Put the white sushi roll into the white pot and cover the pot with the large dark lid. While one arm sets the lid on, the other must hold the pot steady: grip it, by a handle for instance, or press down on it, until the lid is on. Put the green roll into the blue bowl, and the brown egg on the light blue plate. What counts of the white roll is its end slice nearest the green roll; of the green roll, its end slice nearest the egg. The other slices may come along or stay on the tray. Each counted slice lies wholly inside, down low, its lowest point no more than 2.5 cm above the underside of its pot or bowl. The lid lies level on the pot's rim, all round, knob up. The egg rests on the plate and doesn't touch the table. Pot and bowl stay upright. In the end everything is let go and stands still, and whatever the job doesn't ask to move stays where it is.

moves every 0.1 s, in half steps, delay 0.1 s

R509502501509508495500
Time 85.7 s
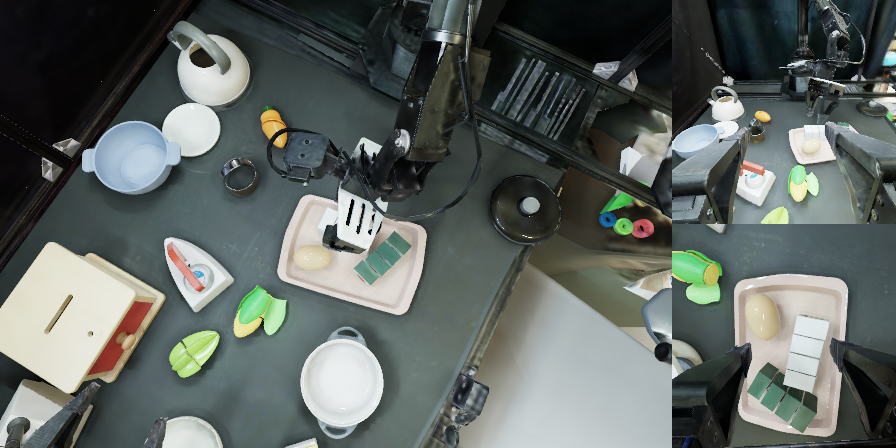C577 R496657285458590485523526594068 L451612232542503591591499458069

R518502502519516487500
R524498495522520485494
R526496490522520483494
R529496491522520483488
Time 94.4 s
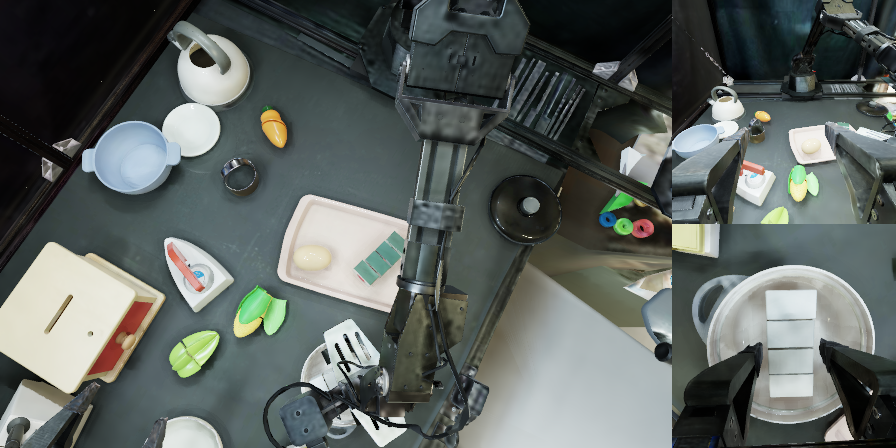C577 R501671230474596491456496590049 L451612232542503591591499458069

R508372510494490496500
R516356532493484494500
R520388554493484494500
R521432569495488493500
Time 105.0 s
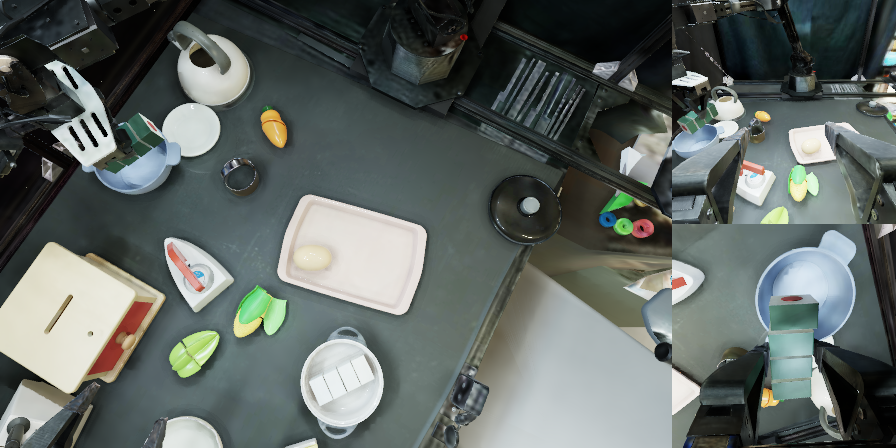C577 R420648313501600500445500583036 L451612232542503591591499458069

R473502508
R484506502
R491508499
R495504498
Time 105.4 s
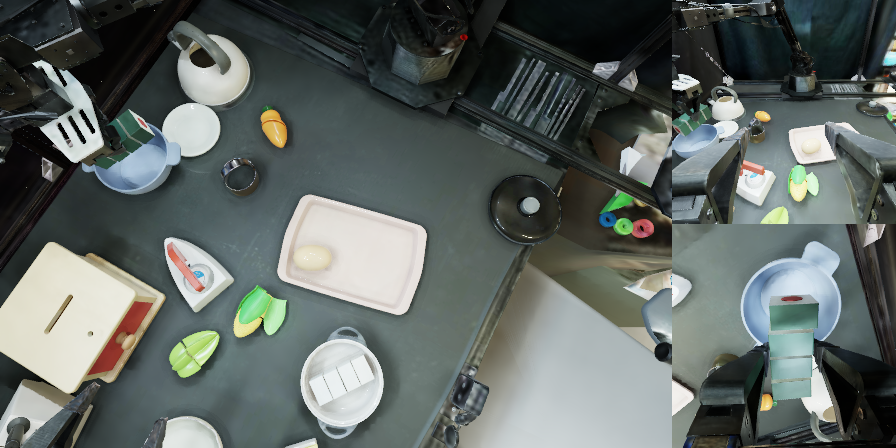C577 R417650314502600501445500584036 L451612232542503591591499458069

R496508500
R497512499
R497514499
R500516500
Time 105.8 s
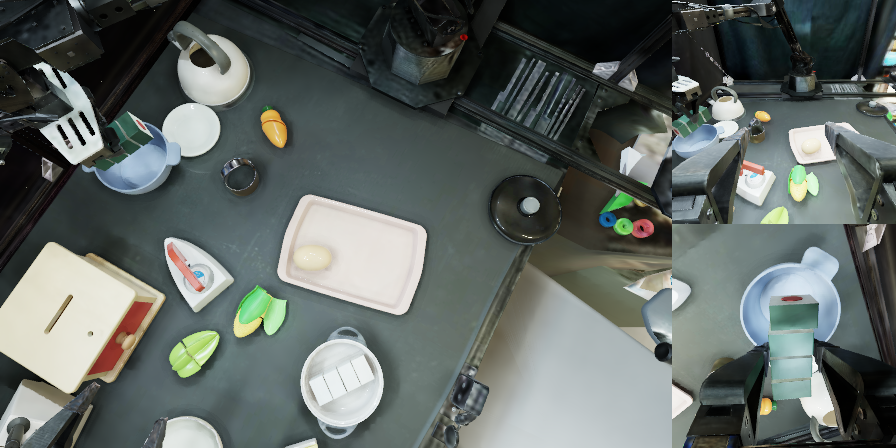C577 R416651314501600501445500584036 L451612232542503591591499458069

R502516499
R503514501
R500510500
R500506500
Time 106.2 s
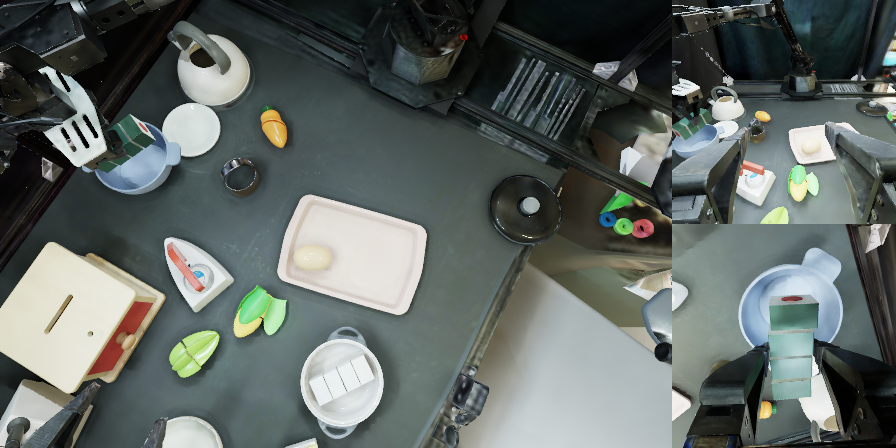C577 R416653314501600501445500584036 L451612232542503591591499458069

R502504499
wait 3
R501512502
R500520506
R500536506
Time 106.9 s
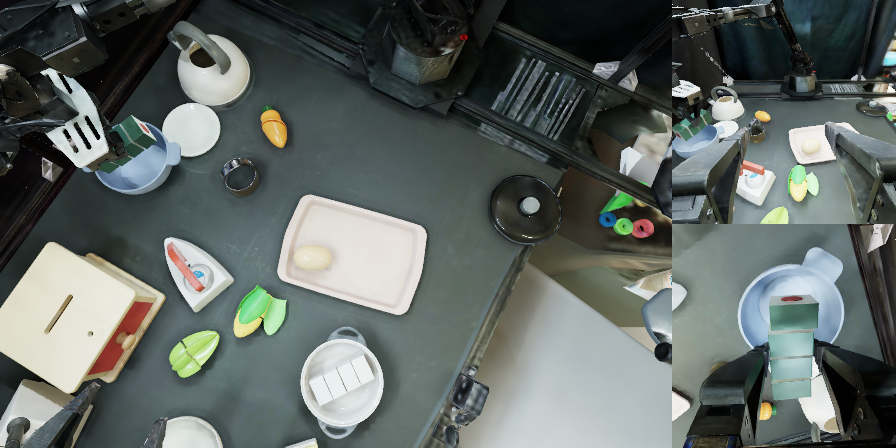C577 R417654314501600501445500583036 L451612232542503591591499458069

R500548504
R500556504
R501556502
R501550502
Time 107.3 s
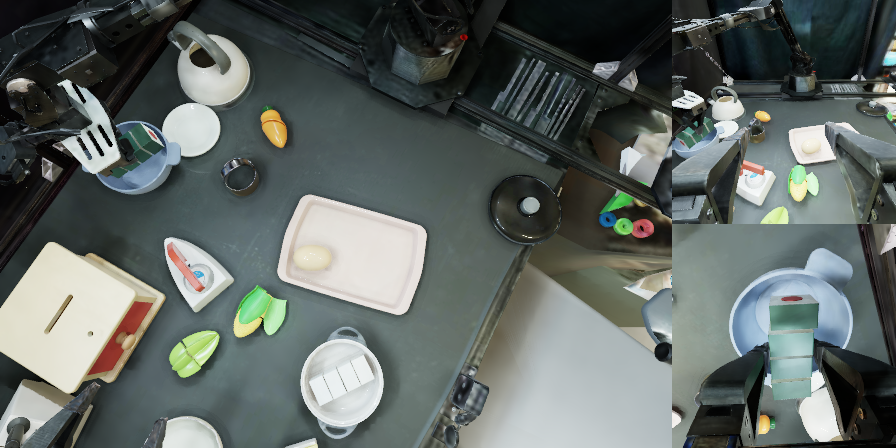C577 R417663315501600501445500583036 L451612232542503591591499458069

R501542502
R501532502
R501522502
R501512502499500498515
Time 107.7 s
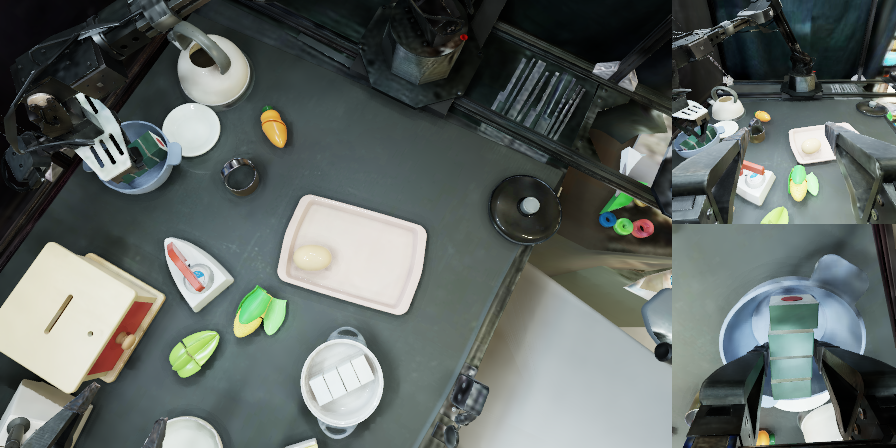C577 R417669315501600500445500583036 L451612232542503591591499458069

R501508502499500498515
R503504501499500498510
hold
R501504502
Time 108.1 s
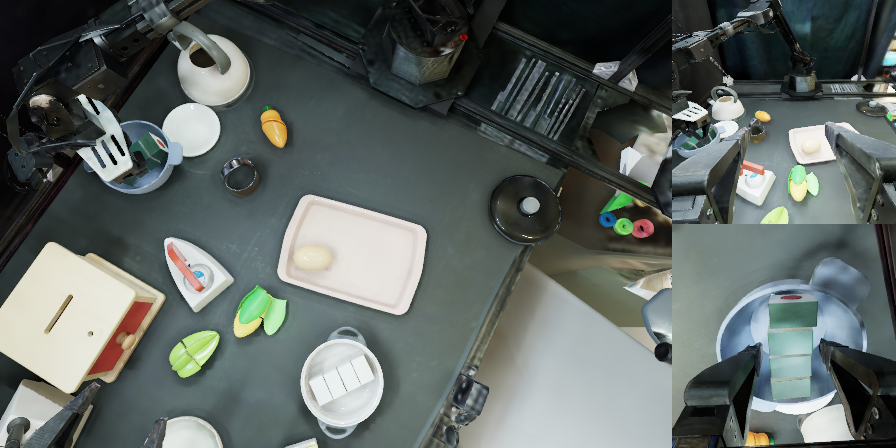C577 R417669315501600500445500583049 L451612232542503591591499458069

hold
R502472499 L515512494489506498500
R502442499500502500500 L531522486478512493500
R497428499 L536520487476512494500
R507416489498508505500 L540512487477512496500
R520408480498514505500 L540512487476512494500
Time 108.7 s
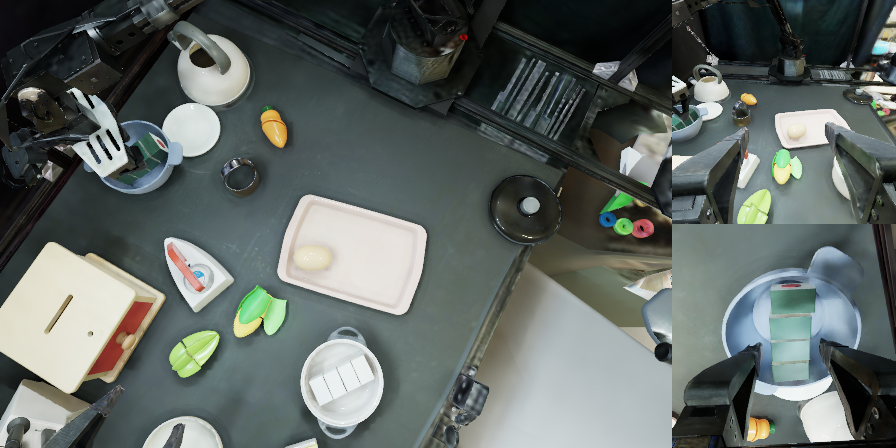C577 R418664315504600501446501584049 L455618230546514588589491455069

R529406474498514505500 L542512486474512495500
R547430459498512505500 L543512488473510497500
R562456449498510505500 L541514489473510497500
R575474444498508505500 L540512487473508497500
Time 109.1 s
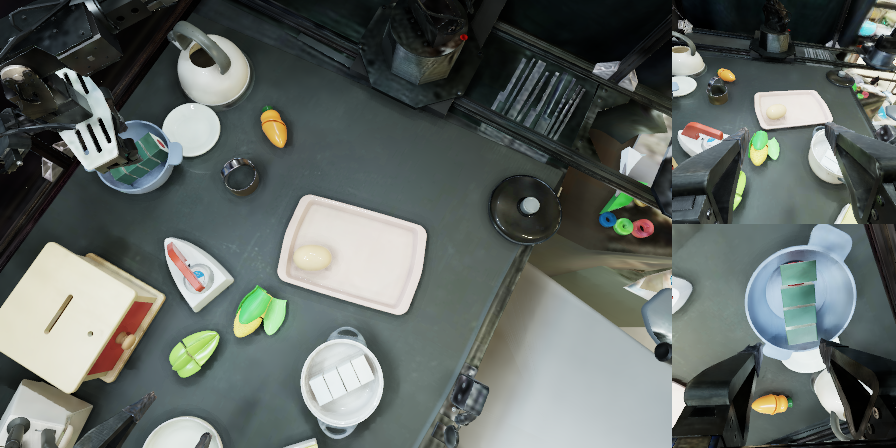C577 R425652312502600501455500589049 L462623227552529580585480451069

R556482460499506503500 L529504491482506498500
R554486463499506503505 L530504493481504501500
R563490462499508503505 L535508491480504503500
R572490454498508505500 L543512488476506505500
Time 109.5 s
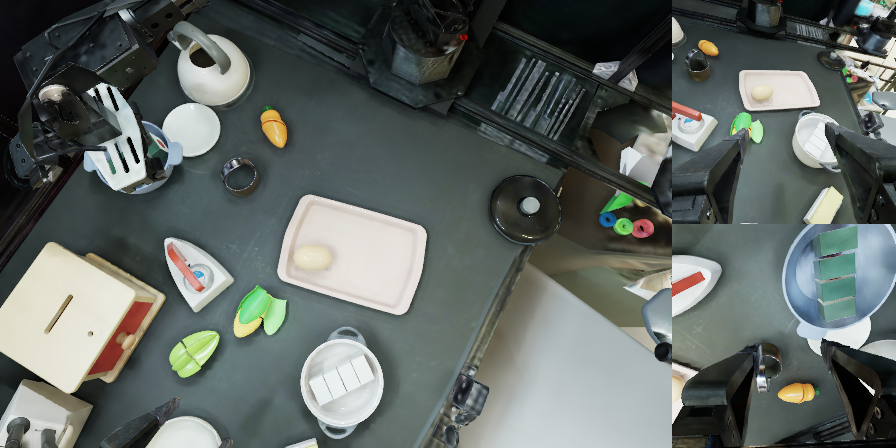C577 R435652306502600501461500592053 L467627225555541573584472453069

R555490458 L533504492485506506500
R556492460499504503500 L531504493486504507500
R563494462499508503500 L535506491482502509500
R573494456499510503500 L542512486478502510500
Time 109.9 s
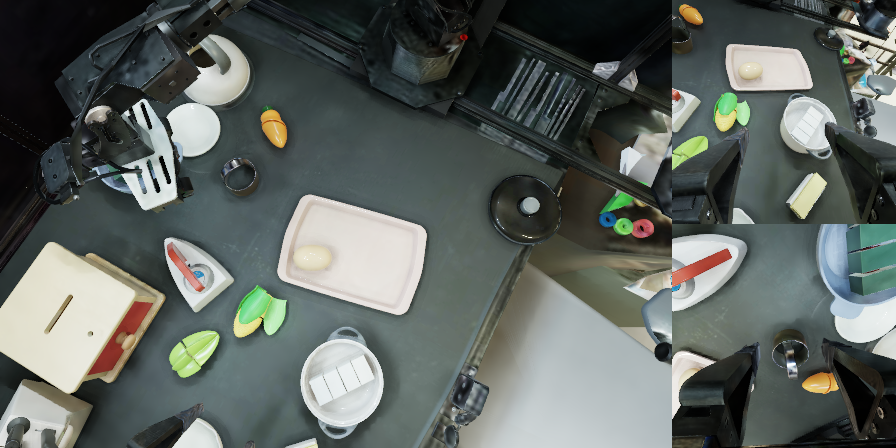C577 R445652300501600501466500594053 L472631223554553566584468457069

R558492461 L533504490486502507500
R556494462499504503505 L531506493486500509500
R563494462499508503505 L537508490485498512500
R575494455499508503500 L546512485482500515500
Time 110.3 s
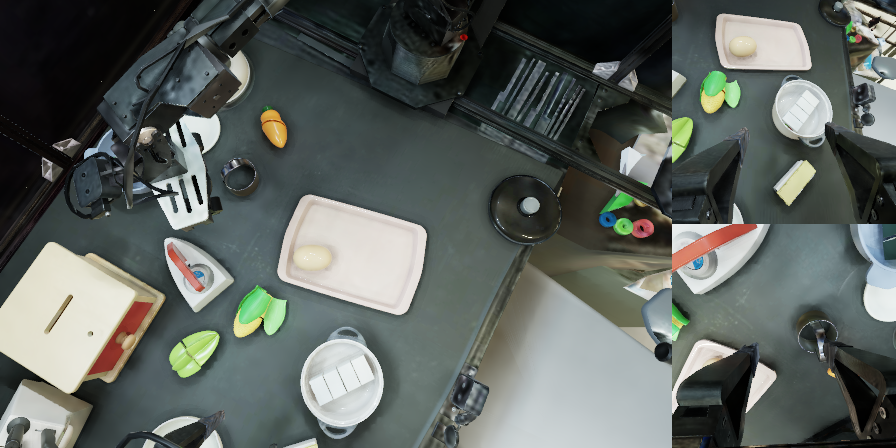C577 R455651294500600500471500596057 L477635220549564559587468462069

R557494464 L535504491489502511500
R558498466500504500500 L533506492489498511500
R561498464501508502500 L540510492488492513500
R574498457501510502500 L548514484485492518500
